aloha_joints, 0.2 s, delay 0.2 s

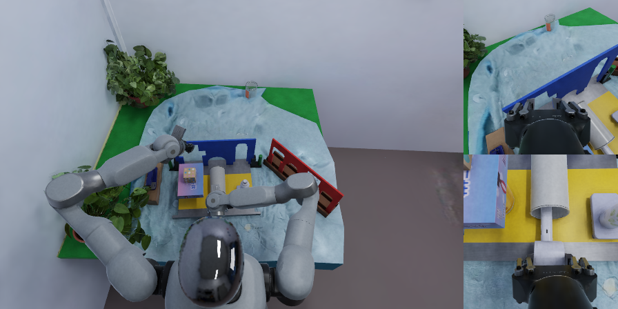R joints 12 75 -81 102 148 0 70, 403 34 53, 26 2 -96, 9 -100 0, 56. L joints -44 -38 84 -101 -122 41 -36, 629 173 318, 62 -14 -78, -38 -91 -14, 38. Camera -132 -40 1397, 55 1 -84, 2 -100 1
[-0.765, -0.670, 1.462, -1.766, -2.134, 0.715, -0.628, 0.37, 0.209, 1.315, -1.409, 1.772, 2.578, 0.002, 1.219, 0.55]

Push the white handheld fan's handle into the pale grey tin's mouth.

[-0.915, -0.642, 1.711, -1.654, -1.859, 0.725, -0.195, 0.37, 0.199, 1.320, -1.380, 1.679, 2.571, -0.077, 1.196, 0.49]
